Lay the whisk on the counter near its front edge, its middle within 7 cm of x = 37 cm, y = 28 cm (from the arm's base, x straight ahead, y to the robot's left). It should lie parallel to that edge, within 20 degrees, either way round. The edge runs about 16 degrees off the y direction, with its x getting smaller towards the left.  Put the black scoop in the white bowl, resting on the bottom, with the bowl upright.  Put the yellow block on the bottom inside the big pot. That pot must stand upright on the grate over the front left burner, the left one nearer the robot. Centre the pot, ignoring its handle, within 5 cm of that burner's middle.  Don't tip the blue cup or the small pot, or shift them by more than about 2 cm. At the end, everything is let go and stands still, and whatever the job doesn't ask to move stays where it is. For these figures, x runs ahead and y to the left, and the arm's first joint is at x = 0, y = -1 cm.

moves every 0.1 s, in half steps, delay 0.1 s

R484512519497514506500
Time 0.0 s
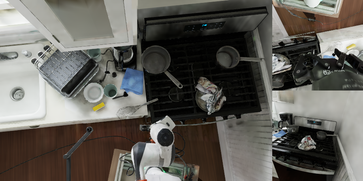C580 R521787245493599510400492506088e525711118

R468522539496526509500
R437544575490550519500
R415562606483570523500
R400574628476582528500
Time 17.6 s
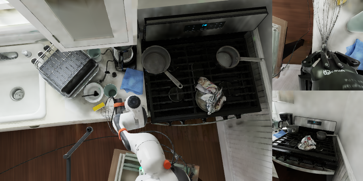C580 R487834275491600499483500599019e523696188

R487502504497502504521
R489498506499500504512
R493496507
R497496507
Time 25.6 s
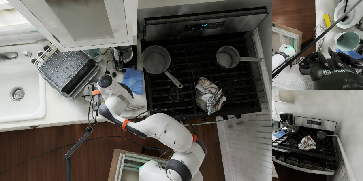C580 R463800277502598479490521597038e551711213

R366566476497482558500
R380580479509474559500
R393590486520466557500
R405586486524466543500
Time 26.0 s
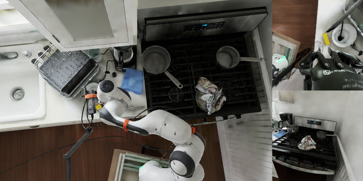C580 R444809275478596482478513597038e554717220

R412578483525468529500
R425558486521474516500
R436542492517480507500
R460524498510486502500
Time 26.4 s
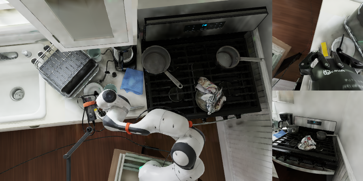C580 R431820272464593491464495593038e556724225

R481514504506492499500
R494510511504494499500
R499510514
R502510513
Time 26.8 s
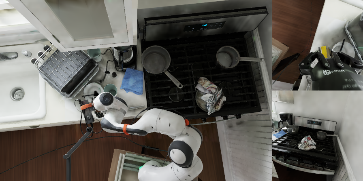C580 R429821271463593491462494592038e554724226

R502510513
R500508510
R496504509
R495502505
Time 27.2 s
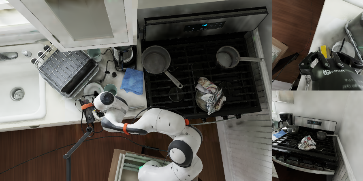C580 R429822272464593492461493592038e554724227

R497500504
hold
R504500501
R506500499
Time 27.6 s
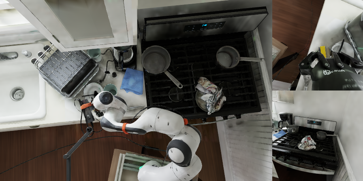C580 R428822273464593492460493591038e552724227

R504500499
R504500499
R504500499
R503500496
